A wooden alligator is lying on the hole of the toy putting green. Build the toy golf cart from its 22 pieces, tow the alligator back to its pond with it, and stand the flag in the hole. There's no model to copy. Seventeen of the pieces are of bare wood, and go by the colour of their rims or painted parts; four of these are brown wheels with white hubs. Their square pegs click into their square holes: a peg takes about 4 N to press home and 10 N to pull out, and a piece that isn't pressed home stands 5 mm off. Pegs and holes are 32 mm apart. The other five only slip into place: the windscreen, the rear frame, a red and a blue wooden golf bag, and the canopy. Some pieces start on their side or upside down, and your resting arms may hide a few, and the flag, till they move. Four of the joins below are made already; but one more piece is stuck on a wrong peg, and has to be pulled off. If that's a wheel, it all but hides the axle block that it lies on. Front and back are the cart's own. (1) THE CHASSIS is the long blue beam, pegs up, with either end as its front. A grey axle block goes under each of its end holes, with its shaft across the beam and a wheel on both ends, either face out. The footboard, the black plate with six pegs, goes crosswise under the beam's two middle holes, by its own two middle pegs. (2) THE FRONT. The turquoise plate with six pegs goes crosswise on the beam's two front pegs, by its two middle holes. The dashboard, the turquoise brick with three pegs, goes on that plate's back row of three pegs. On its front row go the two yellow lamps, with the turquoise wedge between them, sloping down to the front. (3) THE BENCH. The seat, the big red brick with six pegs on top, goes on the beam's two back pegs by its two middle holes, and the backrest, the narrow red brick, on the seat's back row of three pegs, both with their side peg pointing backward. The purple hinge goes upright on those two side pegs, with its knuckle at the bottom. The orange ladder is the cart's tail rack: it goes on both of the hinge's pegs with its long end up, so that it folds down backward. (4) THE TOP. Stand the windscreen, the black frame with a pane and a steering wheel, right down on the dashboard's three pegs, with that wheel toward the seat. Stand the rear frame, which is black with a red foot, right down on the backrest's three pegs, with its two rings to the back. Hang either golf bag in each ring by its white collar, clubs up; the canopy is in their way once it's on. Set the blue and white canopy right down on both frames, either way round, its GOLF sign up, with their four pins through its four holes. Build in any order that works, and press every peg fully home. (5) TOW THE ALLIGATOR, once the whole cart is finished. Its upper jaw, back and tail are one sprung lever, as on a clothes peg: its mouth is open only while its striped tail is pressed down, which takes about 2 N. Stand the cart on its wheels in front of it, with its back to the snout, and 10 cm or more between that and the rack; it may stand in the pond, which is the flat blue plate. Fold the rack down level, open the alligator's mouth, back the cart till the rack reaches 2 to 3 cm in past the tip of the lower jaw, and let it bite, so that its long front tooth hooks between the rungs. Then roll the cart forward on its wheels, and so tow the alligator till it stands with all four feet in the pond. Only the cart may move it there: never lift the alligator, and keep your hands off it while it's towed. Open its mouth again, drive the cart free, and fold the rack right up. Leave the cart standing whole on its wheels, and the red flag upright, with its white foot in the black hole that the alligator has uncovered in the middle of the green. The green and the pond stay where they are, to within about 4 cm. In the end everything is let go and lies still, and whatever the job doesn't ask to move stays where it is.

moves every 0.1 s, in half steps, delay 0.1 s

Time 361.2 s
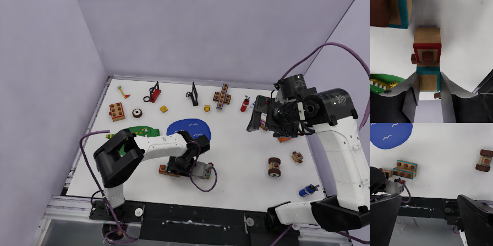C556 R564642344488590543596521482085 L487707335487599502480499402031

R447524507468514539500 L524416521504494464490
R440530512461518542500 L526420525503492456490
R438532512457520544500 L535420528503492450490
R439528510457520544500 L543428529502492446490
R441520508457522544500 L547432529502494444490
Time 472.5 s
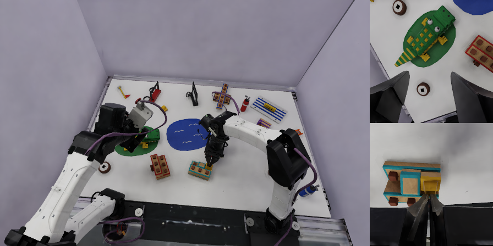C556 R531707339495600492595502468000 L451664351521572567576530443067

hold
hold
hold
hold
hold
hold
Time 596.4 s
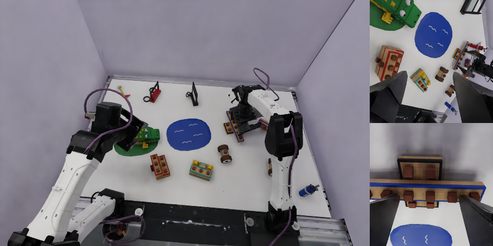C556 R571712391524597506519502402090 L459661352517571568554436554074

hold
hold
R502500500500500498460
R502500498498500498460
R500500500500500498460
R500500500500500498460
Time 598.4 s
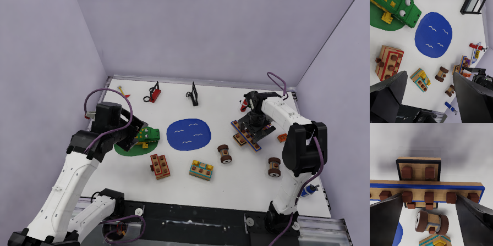C556 R581702370525596508553494415077 L459661352517571568554436554074

R512456443511428511490
R510456445511428513490
R510462445511426513490
R510466445511426513490
R499472468511442513490
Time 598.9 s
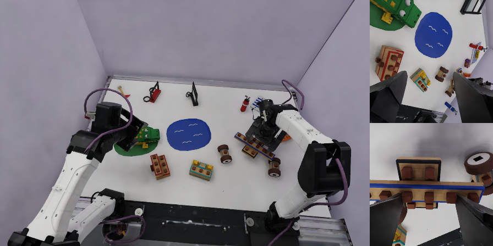C556 R588698355519597515578494438077 L459661352517571568554436554074

R497476472511446511490
R494480477511448511490
R495484469511450511490
R492480481511460513490
R488486497513468511490
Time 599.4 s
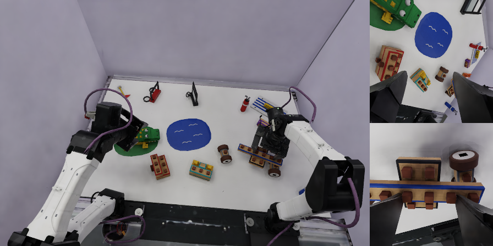C556 R591697346514598517591494458077 L459661352517571568554436554074

R485496505513472511490
R486506501511474511490
R486502503513478513490
R485498508515480512490
R485496512517480512490
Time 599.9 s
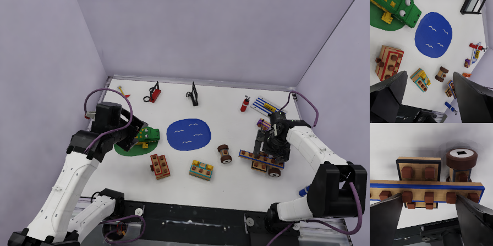C556 R592700344512598516594494465077 L459661352517571568554436554074

R485496510517480512490
R485494510515482512490
R482488514515484512490
R482484518515486512490
R480484518515488512490
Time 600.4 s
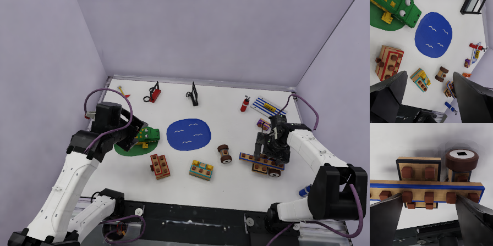C556 R593702343511598517595495469077 L459661352517571568554436554074

R480484516515488512490
R480484516515488512490
R482486514513490511490
R487490511509492509490
R491498507504496504490
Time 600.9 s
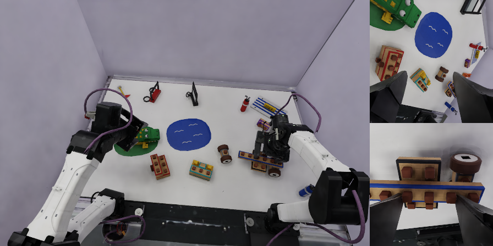C556 R591700345506597524596500473077 L459661352517571568554436554074

R496502502
hold
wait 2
R502504500
R504508500
R504508500
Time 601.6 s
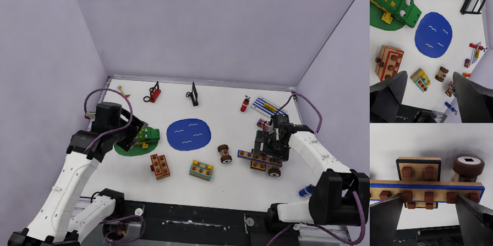C556 R590700345505597525597501474077 L459661352517571568554436554074

R502508500
R502504502
R502504502
R502504500
R502504500
R502504500
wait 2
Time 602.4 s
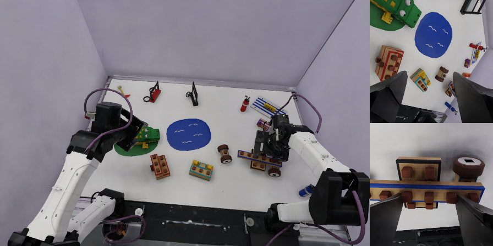C556 R591701345505597524596501474077 L459661352517571568554436554074

hold
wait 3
R502500500
hold
hold
hold
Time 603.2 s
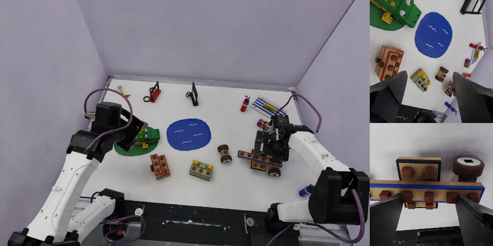C556 R591701345505597524596501474077 L459661352517571568554436554074

hold
R500506500498500502490
R500510498496500502490
R500512498
R500512496494500499490
R500510496
R500510496494500499490
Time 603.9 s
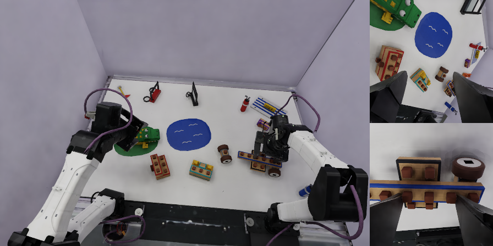C556 R591703345505598521596501473077 L459661352517571568554436554074

R500506496
R498504498
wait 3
R496502496504500502490
R495506493508500505490
R489516487503500508490
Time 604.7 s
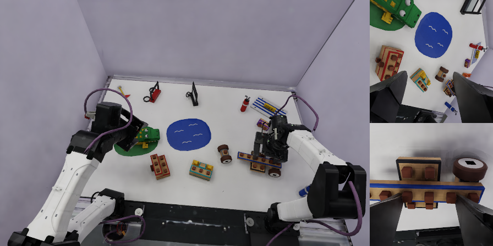C556 R591704345505598521596500474077 L459661352517571568554436554074

R484524480497500510490
R484522480495500512490
R484522480493500511490
R486520482493500509490
R486520482493502509490
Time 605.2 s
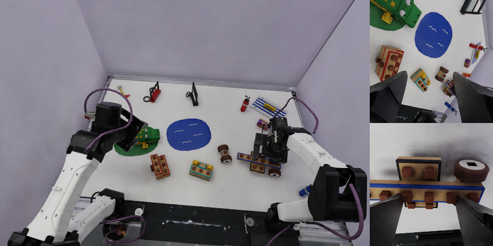C556 R591705344505597523597501474077 L459661352517571568554436554074

R486520482493502509490
R491514489497502508490
R494506495500500504490
R498498500502500502490
R502490502504500498490
R502494504
R502498502
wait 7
R500500504
R500500504
R500500504
R500500504
hold
hold
R500500502
R500500500
R500470500
R500440500
R482426518500486500490
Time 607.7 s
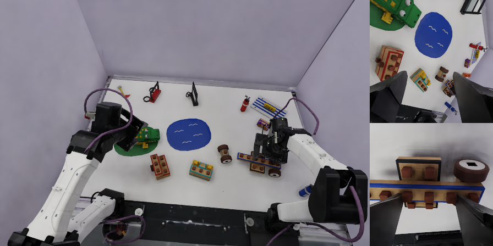C556 R591704344505597524597501474077 L459661352517571568554436554074

R462416534498474500490
R445434545496462500490
R434464539488454499490
R439492530484454498490
R447498523484460498490
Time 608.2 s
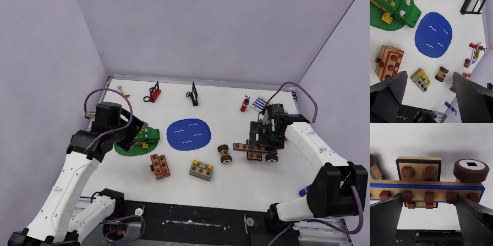C556 R582694355500596528600502494077 L459661352517571568554436554074

R458496522490466499490
R473490511492476499490
R481500506494482499490
R486506503494488499490
R486512503494490499490
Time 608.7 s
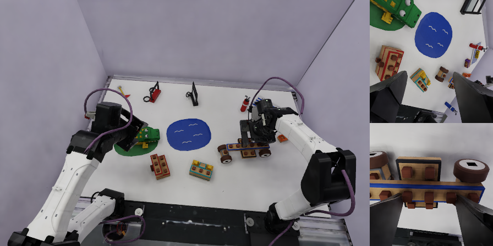C556 R578696359497597525600501508077 L459661352517571568554436554074

R485514505496490500490
R485514505496492500490
R488516503496492500490
R488520499494492499490
R488522497494492499490
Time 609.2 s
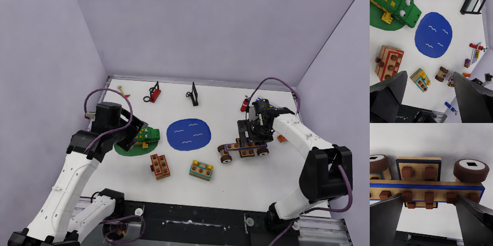C556 R576698361496596526599501511077 L459661352517571568554436554074

R491518493492494499490
R491512491492494499490
R493508491492496499490
R493504491494496499490
R493504491494496499490
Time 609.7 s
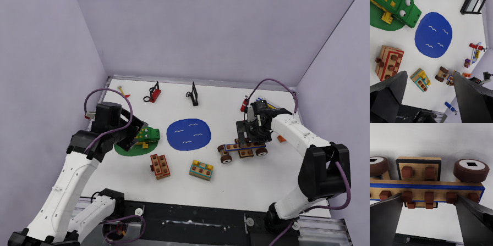C556 R576700362495596526599501513077 L459661352517571568554436554074

R493504489494496499490
R495504489494496499490
R497502492494498499490
R501500492
R501500492
R500496496
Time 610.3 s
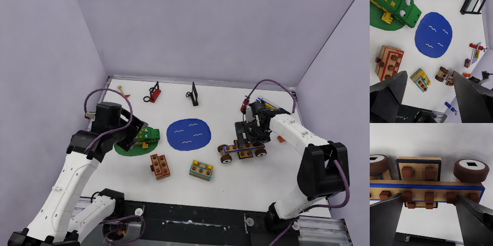C556 R575701360495597523599501514077 L459661352517571568554436554074

R500494500
R500494502
R500494504
R499494506
R499494506
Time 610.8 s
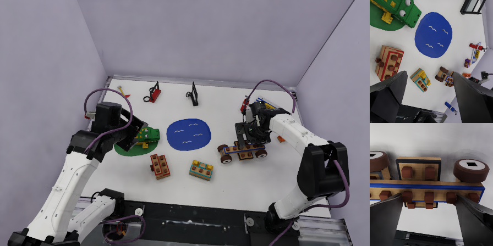C556 R575701359495597522599501514077 L459661352517571568554436554074

R499494506
R500496504
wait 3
R496502504
R493506505
R493506505
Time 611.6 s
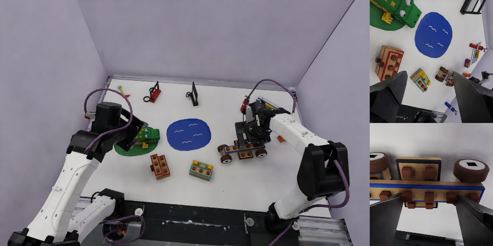C556 R575701360495597522599501515077 L459661352517571568554436554074

R495506506
R497506506
R499506506
R499506506
R500504504
R500502504
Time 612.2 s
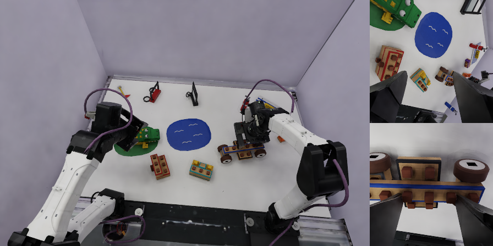C556 R574701360495597522599501515077 L459661352517571568554436554074

hold
hold
hold
hold
hold
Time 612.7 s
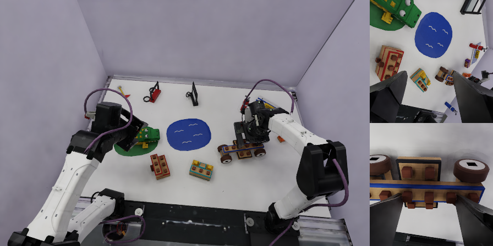C556 R574701361495597523599502515077 L459661352517571568554436554074

R500506496
R500510496496500500490
R500512496
R501516494494500499490
R501514494494500499490
R501512494
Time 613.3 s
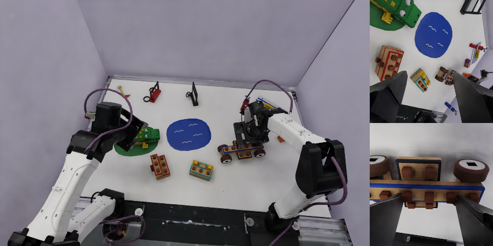C556 R574703361495598522599502514077 L459661352517571568554436554074

R503508494
R503508494
R503508494
R503508494
R503508494
R503508494
R505508494
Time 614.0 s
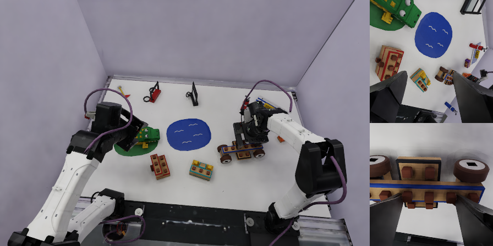C556 R573703361494598521599503514077 L459661352517571568554436554074

R505506494
R505506494
R507506495
R505506494
R505506494
R505506494
R505486494
R505464494
R505466494
R504466496
R497470488
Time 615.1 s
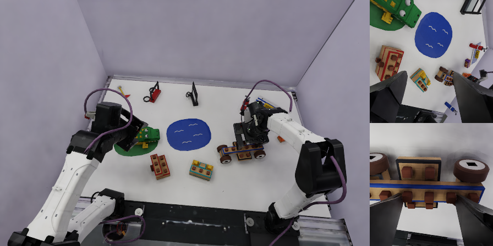C556 R574702359496598519599502514077 L459661352517571568554436554074

R492470477506500501490
R489472471506500501490
R491472471506500501490
R493472473506500503490
R494474477506502503490
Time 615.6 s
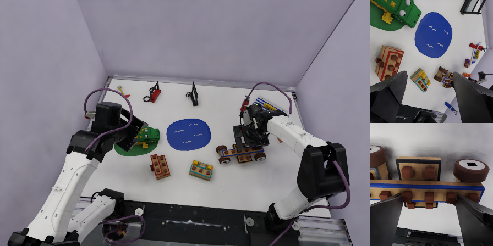C556 R573702356497598519599501515077 L459661352517571568554436554074

R492474477508502505490
R490474477508502505490
R490474481508502505490
R490472485510502505490
R489472491510502505490
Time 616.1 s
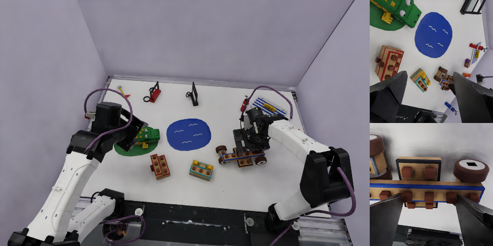C556 R573702351497598519599500515077 L459661352517571568554436554074

R490472495510502505490
R492472501510502505490
R494472503510502505490
R493472505510502505490
R493472505510502505490
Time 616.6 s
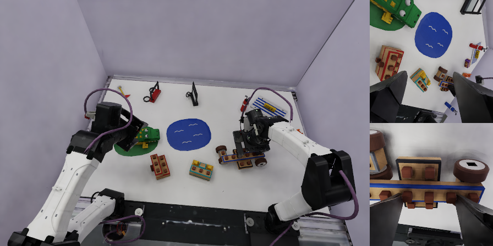C556 R573702350497598519599500514077 L459661352517571568554436554074

R493476505508502505490
R494484503506500505490
R494492501
R496496502
R496498502
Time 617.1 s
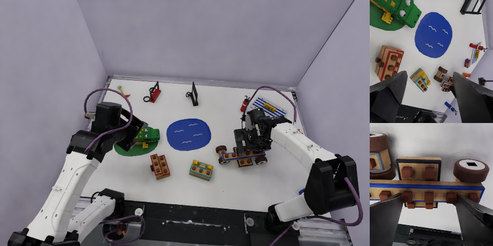C556 R572699350496597523599501514077 L459661352517571568554436554074

R496498502
R496498502
R498498502
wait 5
R498498516
R497500528
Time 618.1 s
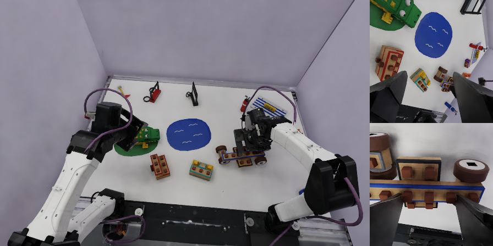C556 R572699350496597523599501514077 L459661352517571568554436554074

R496502534
R499512530
R502518522
R502518520
R502518520
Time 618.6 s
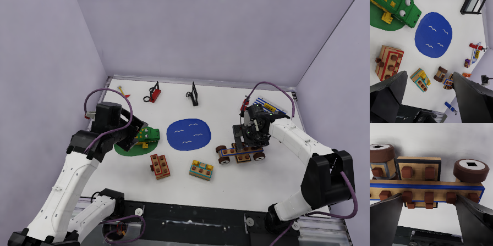C556 R571698355495597524599501514077 L459661352517571568554436554074

R502518522
R501520524
R502516522
R502514518
R503512514
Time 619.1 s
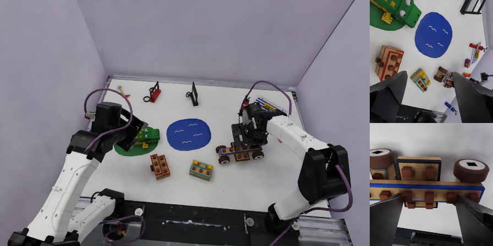C556 R570700357495597522599501514077 L459661352517571568554436554074

R503510514
R503510514
R503510514
R503510512
R503506508
R502504504
hold
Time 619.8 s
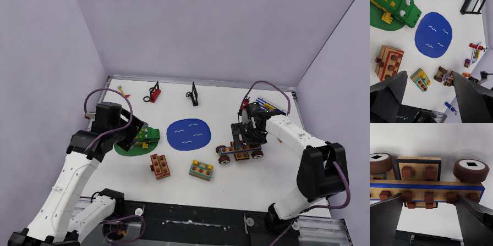C556 R571701359495597523599501514077 L459661352517571568554436554074

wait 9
R502502498
R504504498
R504504498
R504504498
R504504498
R502504498
R502504498
hold
